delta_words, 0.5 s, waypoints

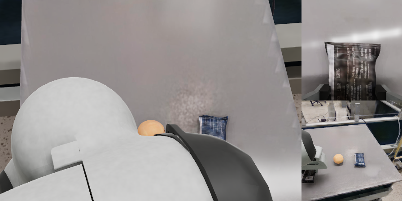R -143 867 242, -1 100 -3, 100 1 -6, 50. Camera 908, 0 91 41, 100 0 0

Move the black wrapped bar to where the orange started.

R right 1 down 5 near 40 tipaway 1 cw 1 tipright 1 close 4
